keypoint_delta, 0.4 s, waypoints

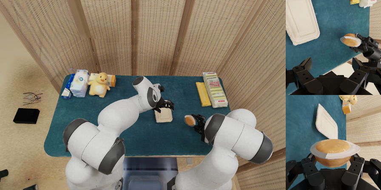R 362 1116 513, -62 40 67, -8 -89 45, 66. L 169 1000 524, 55 83 -10, 82 -56 -14, 85. Camera 1242, 2 84 54, 100 -2 0

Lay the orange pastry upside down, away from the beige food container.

R527545486475454523601511548 L500500500
